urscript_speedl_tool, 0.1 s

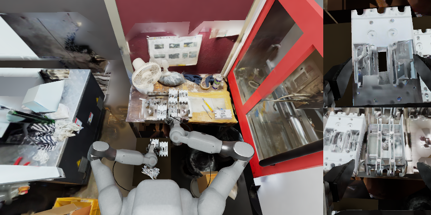R 65 1091 520, -1 72 69, 100 0 1, 84. L -97 1373 368, 1 86 51, 100 0 -2, 74. Camera 1229, -2 87 49, 100 2 0

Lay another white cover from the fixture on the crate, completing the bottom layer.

speedl(in_tool([0.000, 0.000, 0.000, 0.00, 0.00, 0.00]), a=5) # right
rq_move(41) # right
speedl(in_tool([-0.014, 0.010, 0.043, -0.02, 0.03, 0.00]), a=5) # left
rq_move(170) # left
